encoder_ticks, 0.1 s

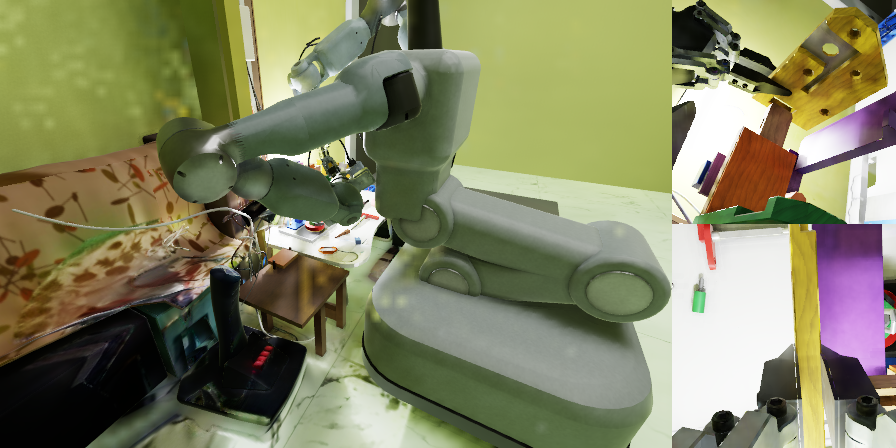R joints -110 -61 65 106 23 41 -56, 352 -155 226, -25 2 -97, 5 100 1, 10. L joints -5 -32 108 -136 12 15 -46, 248 -56 247, 51 -86 -6, -51 -25 -82, 101. Camera -223 800 567, 44 -77 -46, -87 -49 -1
800,1351,2785,3249,2308,2511,1406,10,1990,1686,3279,497,2181,2219,1520,101

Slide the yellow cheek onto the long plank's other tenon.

787,1365,2809,3249,2309,2502,1385,0,1990,1686,3279,497,2181,2219,1520,101
